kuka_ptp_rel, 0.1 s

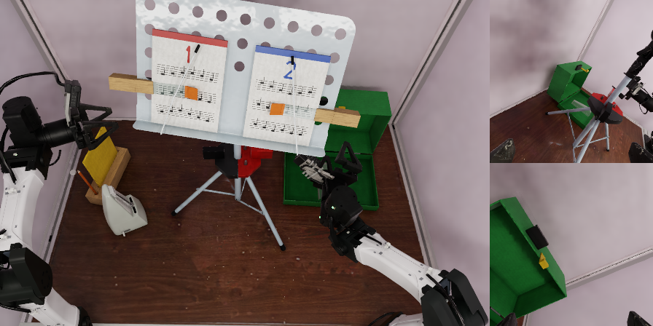R joints 36 83 51 37 45 -69, 412 -251 311, 99 -16 6, -12 -38 92, 84. L joints 9 98 96 -13 73 -9, 446 313 397, 45 -89 -8, -81 -44 39, 89. Camera -123 -12 1113, 53 0 -85, 1 -100 1

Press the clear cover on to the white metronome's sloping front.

R: PTP_REL {A1 -0.99, A2 2.40, A3 4.75, A4 -10.83, A5 -1.88, A6 9.09}
R: GRIP(85.1)
L: PTP_REL {A1 0.85, A2 -0.81, A3 -0.64, A4 -9.87, A5 -1.79, A6 10.46}
L: GRIP(94.6)
